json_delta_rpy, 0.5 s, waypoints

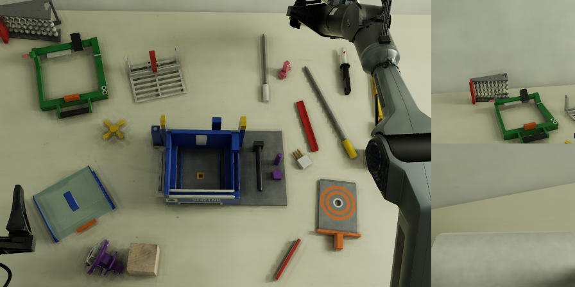R 637 -232 113, 65 16 -74, -4 -97 -24, 90. L 191 310 247, 100 6 -2, 5 -99 -10, 100. Camera 3 2 849, 42 -3 -91, 0 -100 4

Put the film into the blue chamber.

{"right": {"position": {"x": -72.6, "y": 82.0, "z": 36.3}, "rotation": {"roll": 17.4, "pitch": 8.8, "yaw": 0.0}, "grip": 0.49}, "left": {"position": {"x": 12.1, "y": -10.9, "z": 51.4}, "rotation": {"roll": 12.7, "pitch": -6.3, "yaw": -3.7}}}
